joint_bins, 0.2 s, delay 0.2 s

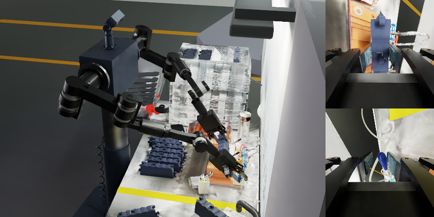R joints -21 95 -18 80 29 113, 799 -101 107, 61 26 -75, -78 5 -62, 34. L joints 10 105 -36 130 -80 18, 644 112 165, 45 26 -85, 84 21 51, 34. Torso joints 332. Base. Head 8 45. Camera 990 -1755 1425, -30 82 -49, 94 35 0

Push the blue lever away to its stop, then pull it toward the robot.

128 128 128 128 128 128 103 97 114 118 100 102 156 87 128 128 128 128 128 128
